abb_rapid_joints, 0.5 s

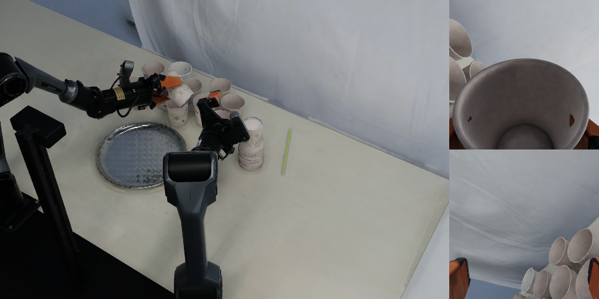R joints 25 98 -41 20 -50 51, 423 -93 221, 95 30 -8, 7 -46 -88, 91. L joints -24 103 -48 10 -40 -68, 438 82 204, 86 -48 -17, -9 -46 88, 66. Camera -496 -666 1215, 59 36 -72, 53 -85 0
T_ROB_R: MoveAbsJ [24.9,98.1,-41.2,20.3,-50.2,50.5], vmax, fine, tool0;
T_ROB_R: g_MoveTo 91.1;
T_ROB_L: MoveAbsJ [-24.5,102.9,-48.0,9.9,-39.7,-68.4], vmax, fine, tool0;
T_ROB_L: g_MoveTo 65.9;

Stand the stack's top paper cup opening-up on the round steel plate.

T_ROB_R: MoveAbsJ [12.6,92.8,-35.7,3.7,-42.2,36.6], vmax, fine, tool0;
T_ROB_R: g_MoveTo 91.7;
T_ROB_L: MoveAbsJ [-25.7,98.1,-41.7,6.5,-33.4,-43.1], vmax, fine, tool0;
T_ROB_L: g_MoveTo 59.9;
